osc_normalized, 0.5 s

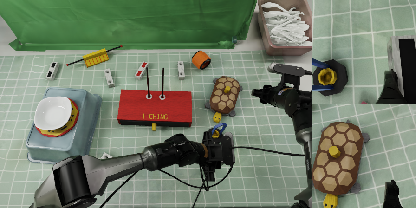R 371 -373 203, 56 -11 -82, -19 -98 0, 38. L 191 -220 107, 11 -64 -76, -99 0 -14, 26. Camera 6 -30 848, 45 2 -89, 2 -100 -2

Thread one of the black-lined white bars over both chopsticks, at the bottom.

[0.000, 0.000, 0.000, 0.000, 0.000, 0.000, 0.23, 0.093, 0.292, 0.609, -0.211, -0.483, -0.113, 1.00]
